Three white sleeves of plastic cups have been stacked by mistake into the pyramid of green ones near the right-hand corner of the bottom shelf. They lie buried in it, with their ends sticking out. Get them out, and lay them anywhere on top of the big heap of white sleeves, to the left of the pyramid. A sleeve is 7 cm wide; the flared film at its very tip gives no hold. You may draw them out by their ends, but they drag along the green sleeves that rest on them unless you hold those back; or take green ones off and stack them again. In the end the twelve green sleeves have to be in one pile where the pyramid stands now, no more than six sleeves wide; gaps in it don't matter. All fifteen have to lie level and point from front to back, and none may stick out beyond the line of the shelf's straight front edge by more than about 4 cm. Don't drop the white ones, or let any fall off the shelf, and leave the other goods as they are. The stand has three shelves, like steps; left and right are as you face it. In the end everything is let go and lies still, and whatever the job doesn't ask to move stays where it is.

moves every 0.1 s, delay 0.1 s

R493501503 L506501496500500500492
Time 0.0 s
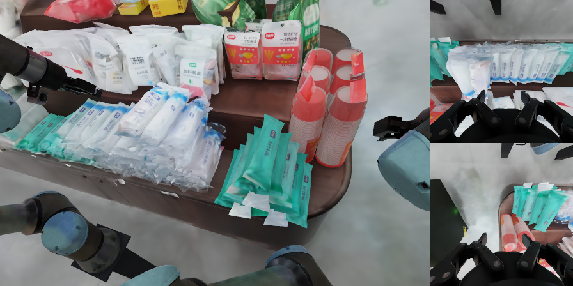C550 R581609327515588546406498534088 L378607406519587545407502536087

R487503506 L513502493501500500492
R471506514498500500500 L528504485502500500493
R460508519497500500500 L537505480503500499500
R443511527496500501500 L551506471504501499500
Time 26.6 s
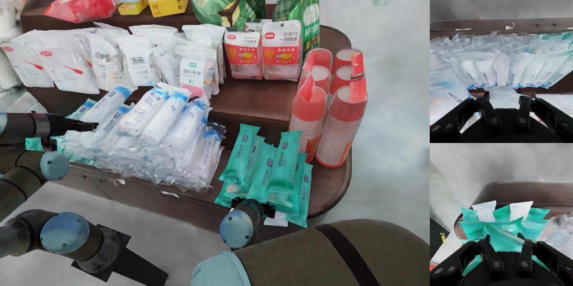C550 R504699341521579558406500534067 L354649411527570566407500538066

L500547499
L500530500
L500522500
L500510500
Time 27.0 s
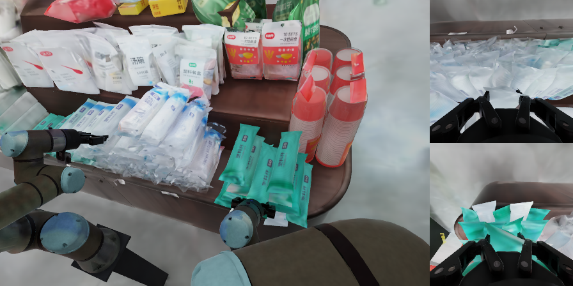C550 R504699341521579557406500534067 L354663411527570566407500538066

L500505499
hold
hold
R500500500500500500522 L500500500500500500514
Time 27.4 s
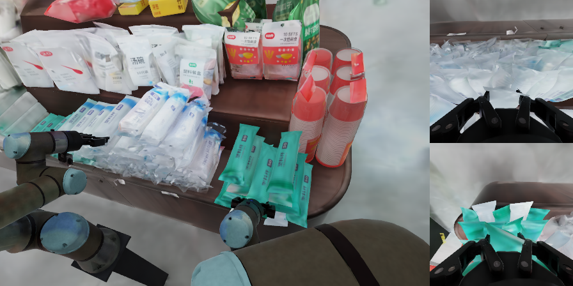C550 R504699341521579557406500534067 L354664411527571566407500538066

R500500500500500500522 L500500500500500500513
R499493499500500500522 L500500500500500500513
R499486498500500500514 L500499500500500500510
R496469498 L498496495
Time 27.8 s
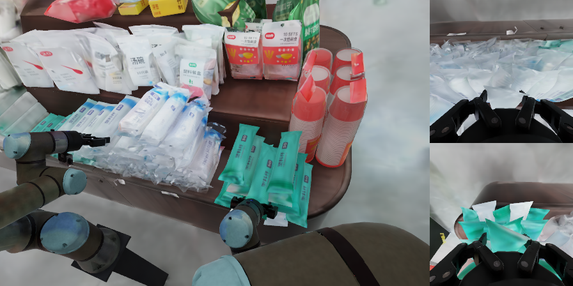C550 R504697341520579557406500534088 L354664410527571566407500538079

R493459498 L497492491
R471462509499500497500 L494482483
R451475519498500495500 L492476477
R440486529498500493500 L492463477498500501500
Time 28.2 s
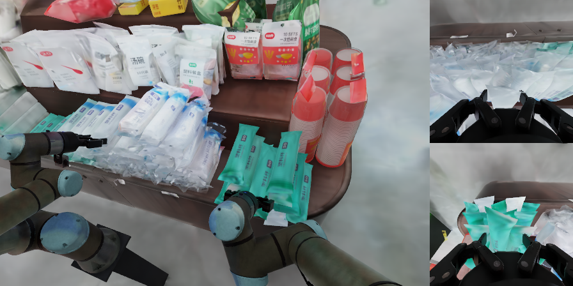C550 R495684344523579556406503534088 L352659405527571565407500538079

R445489530498501494500 L495457481495500502500
R471499534499501496500 L499446487492500503500
R494506537 L502442489491500504500
R511511532 L502443491492500504500
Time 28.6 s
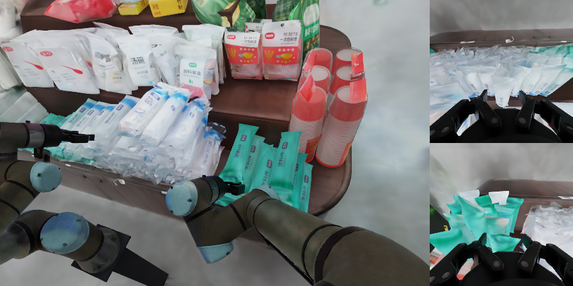C550 R483682357528579555406509534088 L351641399524577559407500538079

R508508526 L502449491493500503500
R505505513 L501464493494500502500
R502502506 L501474496496500501500
L500489498
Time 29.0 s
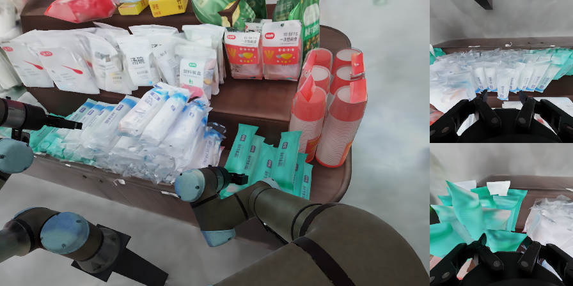C550 R485684363527579555406509534088 L351627396521583552407500538079

L500494500
hold
hold
hold
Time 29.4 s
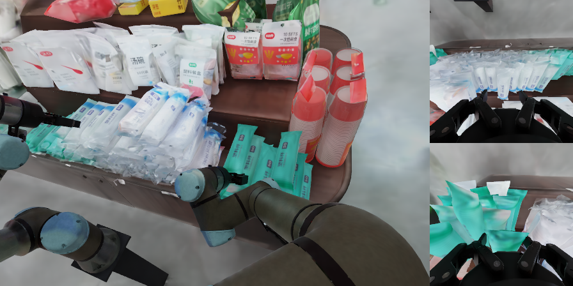C550 R485684363527579555406509534088 L351626396521583552407500537079

hold
hold
hold
hold
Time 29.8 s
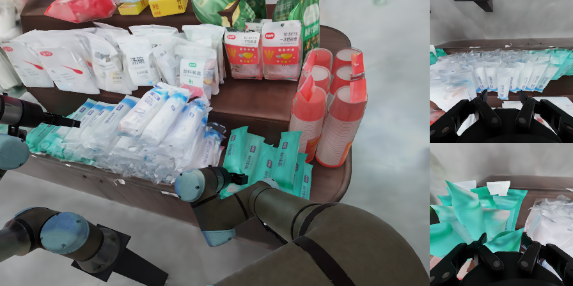C550 R485684363527579555406509534088 L351626396521583552407500537079

R501500502498499498500
R501500505497498496500
R502500509494496492500
R503500511493495489500
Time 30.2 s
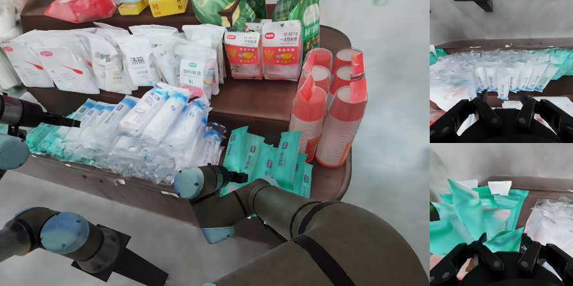C550 R485684365530580553406514532088 L351625396521583552407500538079

R503499512492494488500
R503499512492495488500
R502499512492495488500
R502499513492495488500
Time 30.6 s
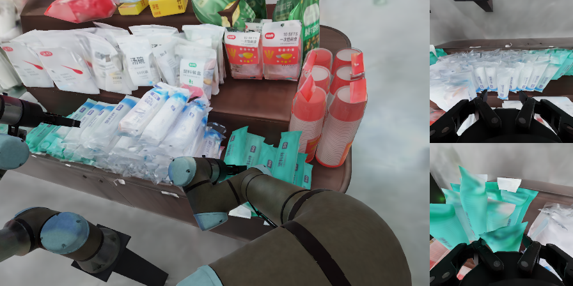C550 R487684369539580546408532523088 L351625396521583552407500538079

R503499513492494488500
R503499513492494488500
R502499510493496490500
R501500507495497492500
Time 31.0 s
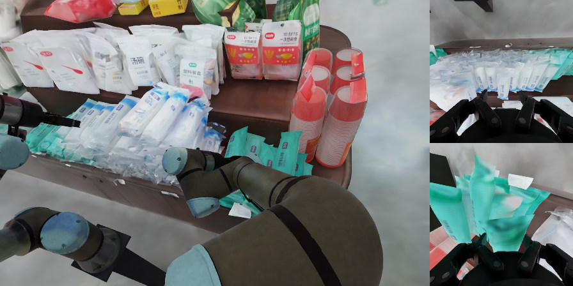C550 R488684374547578541412547512088 L351625396521583552407500538079

R501500503498498496500
hold
hold
hold
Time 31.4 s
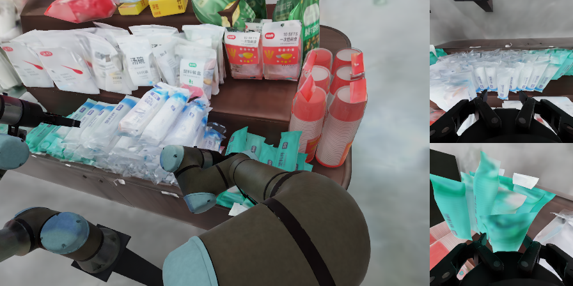C550 R488684374549577540414550510088 L351625396521583552407500538079

hold
R500499500500500500460
R500499500500500500460
R500499500500500500460
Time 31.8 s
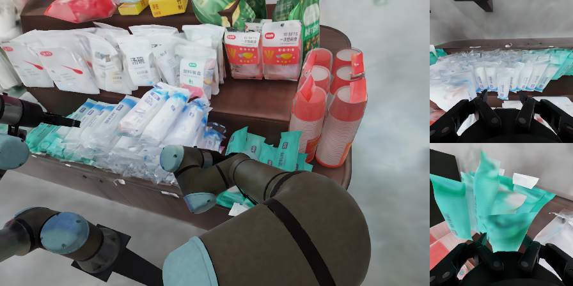C550 R488684374549577540414550510076 L351625396521583552407500538079

R500499501500500500460
R500500501500500500460
R500500500500500500460
R499498499502501502460 L506498498499500500507
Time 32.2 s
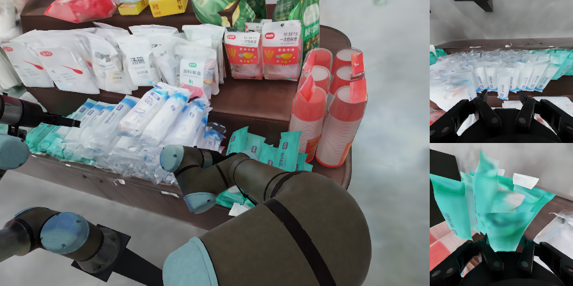C550 R488684374549577540414550510074 L351625396521583552407500538079

R498496497504502503490 L511496497499500501507
R496493494507504506490 L524492493498500501507
R496491492509505507490 L532489490498500501500
R498491491510505510490 L544485486496500501500
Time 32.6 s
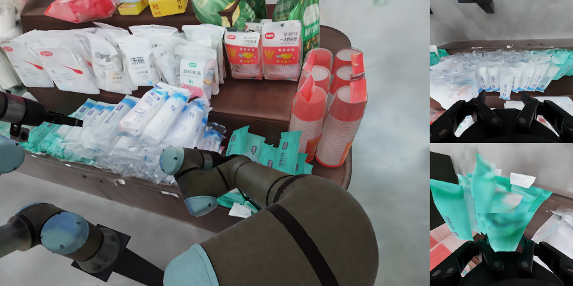C550 R487682373546577544412544517073 L358623394520584550407500537087

R501492491510505511490 L549483484496500502500
R506493492509505513490 L555483482496501502500
R509494493508505513490 L557484481497501501500
R512495493507505514490 L562489478
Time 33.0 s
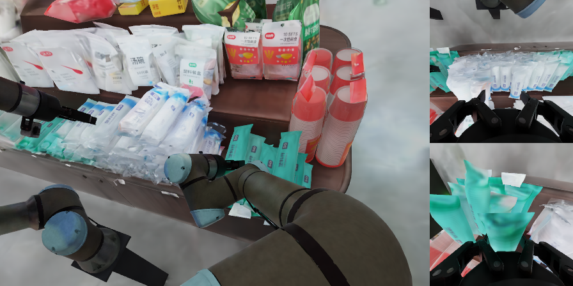C550 R488679369538578550408527527072 L377617387519587546408500538087

R513496493507504515490 L566492476499500500500
R515497494507504515490 L570502472501500500500
R515498494506503514490 L572508470502500499500
R517499495505503513490 L571519467505500498500
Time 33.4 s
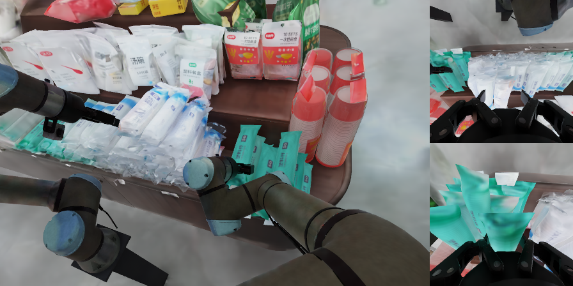C550 R493678367526579556406507533072 L402616377519587546408500538087

R519500495504502513490 L569526467507500498500
R519503497503501511490 L565535466510500497500
R516505498502500510490 L563540466511500497500
R510507501500500506490 L559546466511500496500
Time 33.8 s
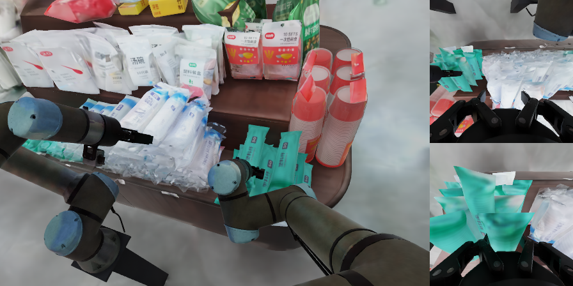C550 R500679365515579559407492535072 L427628364523581555407500538087

R506508503500500504490 L556549467511500496500
R502505503 L551555468512500495500
R502503502 L548558469513500495500
L543562470514500495500
